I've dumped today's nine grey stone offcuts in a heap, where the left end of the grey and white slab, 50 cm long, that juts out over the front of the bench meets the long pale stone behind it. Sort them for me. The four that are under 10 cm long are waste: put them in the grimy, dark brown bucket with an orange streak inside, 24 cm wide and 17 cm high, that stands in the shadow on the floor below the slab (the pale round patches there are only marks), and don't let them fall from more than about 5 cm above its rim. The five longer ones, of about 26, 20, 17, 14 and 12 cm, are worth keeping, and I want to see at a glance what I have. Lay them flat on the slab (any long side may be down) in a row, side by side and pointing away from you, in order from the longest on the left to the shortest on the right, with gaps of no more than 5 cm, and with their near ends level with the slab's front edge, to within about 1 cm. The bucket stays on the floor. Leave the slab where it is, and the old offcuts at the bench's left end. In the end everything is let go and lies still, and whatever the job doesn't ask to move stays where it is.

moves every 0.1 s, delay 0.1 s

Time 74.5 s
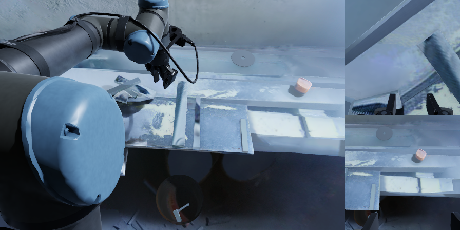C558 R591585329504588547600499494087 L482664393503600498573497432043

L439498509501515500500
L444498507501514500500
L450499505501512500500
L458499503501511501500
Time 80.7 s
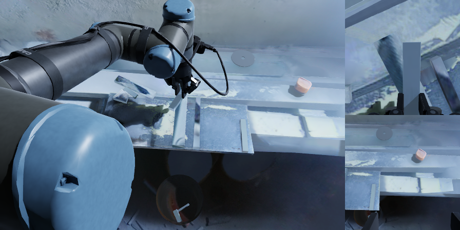C558 R591585329504588547600499494087 L505665379504600499588496452022

L555503464500483500490
L550504463500484500490
L546504464500485500490
L540505466499487499490
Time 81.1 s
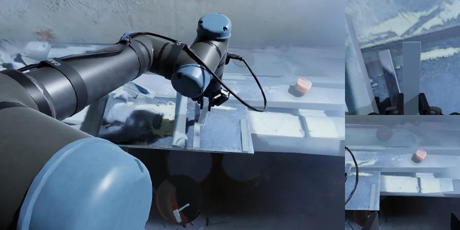C558 R591585329504588547600499494087 L524666366505600500596496472022

L535504469499488499490
L530504472500490499490
L524504476500492500490
L517504483500494500490
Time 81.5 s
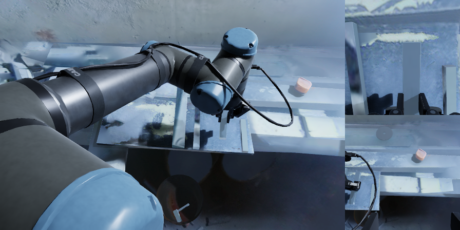C558 R591585329504588547600499494087 L537666355506600501599494486022

L509502490500496500490
L504502496
L500502498
hold
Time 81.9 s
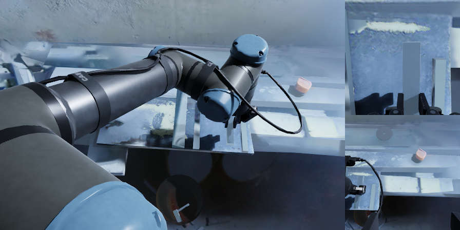C558 R591585329504588547600499494087 L540667351506600501599494491022

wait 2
L500507499
L501512499499500500490
L502516498
L502516498499499499490
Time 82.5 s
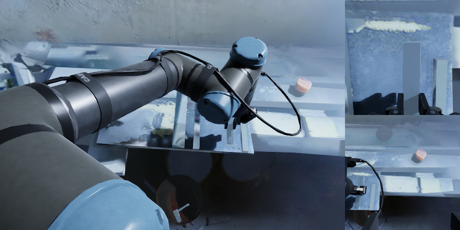C558 R591585329504588547600499494087 L541669351506600501599494491022

L502515498
L502515498
L501511499
L501509499
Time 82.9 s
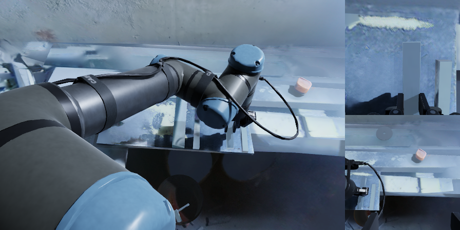C558 R591585329504588547600499494087 L541674350507600501599493492022

L500508499
L500507499
L500505499
L500503500499500500514
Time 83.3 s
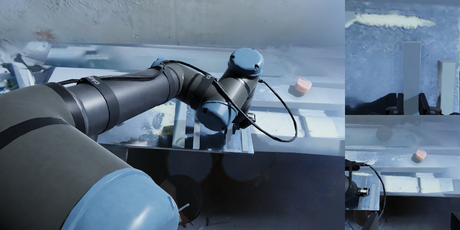C558 R591585329504588547600499494087 L541676350507600501599493492022

L500503499499500500514
L500501500499500500514
L500500500500500500507
L500494500
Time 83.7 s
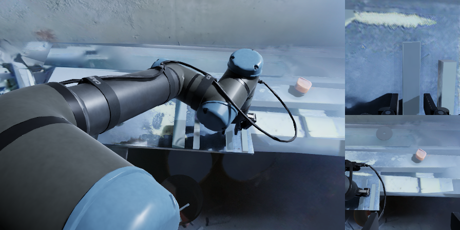C558 R591585329504588547600499494087 L541676350507600500599493492036

L500489500
L500483500
L500481501
L500481501500500500540
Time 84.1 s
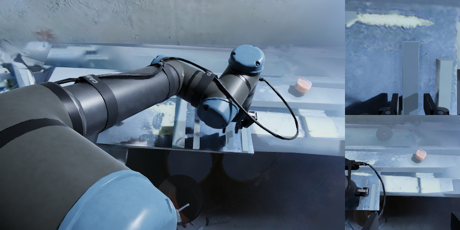C558 R591585329504588547600499494087 L541673350507600500599493492035

L500481501500500500540
L500487501500500500540
L500493501500500500529
L500498500500500500517
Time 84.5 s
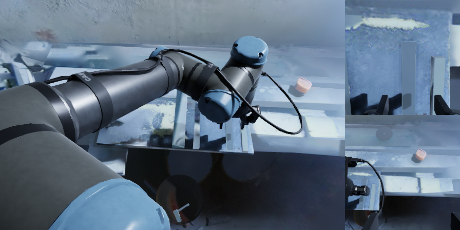C558 R591585329504588547600499494087 L541668350506600500599494492067

L500498501
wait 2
L496499503
L484499513501502500500
L466499527501504500500
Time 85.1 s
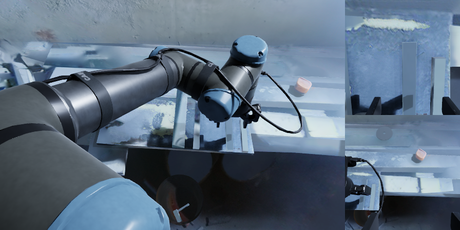C558 R591585329504588547600499494087 L540668351506600500599494491078

L447499540502506500500
L431499547502507501500
L418499550502508501500
L407499549502510502500
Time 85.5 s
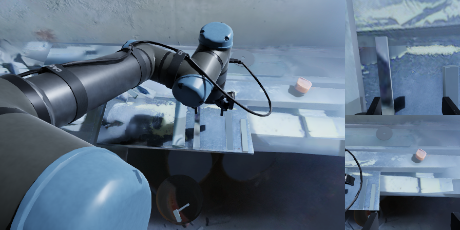C558 R591585329504588547600499494087 L521668365506600501599494484078

L399499546502510502500
L396499539502511502500
L397499532501510502500
L402499523500510502500
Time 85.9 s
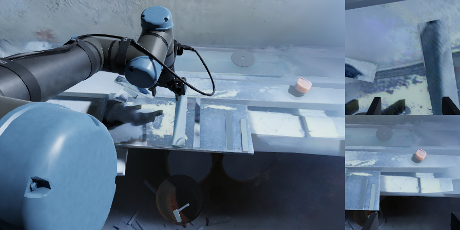C558 R591585329504588547600499494087 L484667381504600502596497471078

L411500516500508502500
L425500509500507501500
L443500505500505501500
L465500502500504501500
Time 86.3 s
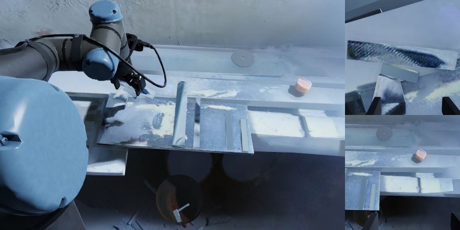C558 R591585329504588547600499494087 L453667387502600502592499461078

L485500500
L497500499
hold
hold
